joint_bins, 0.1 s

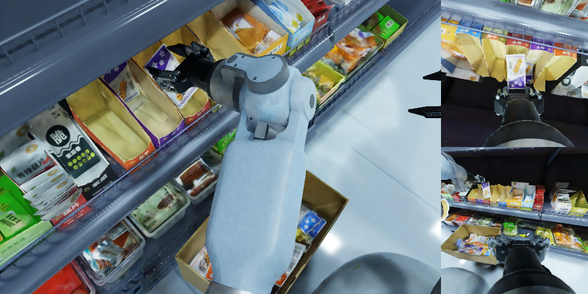R joints -113 77 72 135 19 -32 -37, 297 -340 612, 79 19 -59, 24 -97 0, 103. L joints 19 -74 24 -96 114 -15 67, 674 25 692, 93 3 -36, -10 98 -17, 58. Camera 228 291 1179, 38 -37 -85, -69 -72 0

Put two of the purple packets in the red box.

128 128 128 128 128 128 128 255 125 128 135 131 132 129 128 128
